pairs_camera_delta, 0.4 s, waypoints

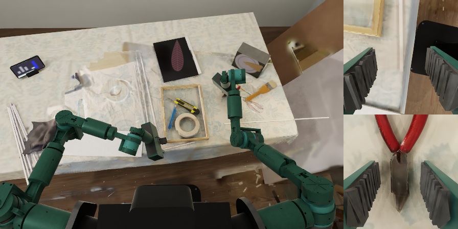R 307 -119 1293, 26 15 95, 67 68 -29, 38. L -54 157 1125, 25 32 91, 25 89 -39, 47. Camera 1155, 1 -40 -92

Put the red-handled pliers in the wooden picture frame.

R: position x=+0 y=+2 z=+2 rotation rx=-0.3 ry=+0.1 rz=+0.1 grip=-2 | L: position x=+0 y=+0 z=+0 rotation rx=+0.0 ry=+0.2 rz=+0.0 grip=+1
